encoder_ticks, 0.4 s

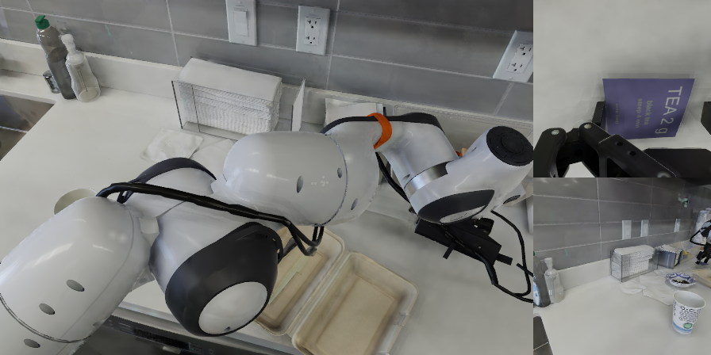R joints -39 58 -11 -60 24 127 -44, 593 -571 3, 23 -2 -97, 23 97 3, 89. Camera 26 -351 735, 63 19 -76, 28 -96 0
1600,2711,1919,1367,2319,3493,1546,89

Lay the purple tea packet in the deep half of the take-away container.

1607,2714,1908,1367,2310,3507,1550,35
